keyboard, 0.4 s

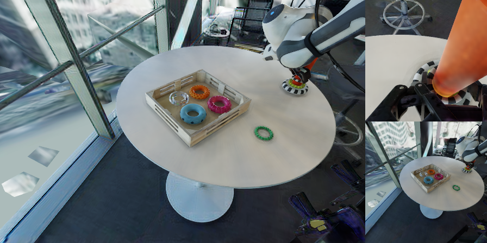R 516 417 664, 67 73 12, 20 -3 -98, 60. Camera 479, 1 73 69, 100 -1 0

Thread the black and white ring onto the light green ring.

> f7 z17
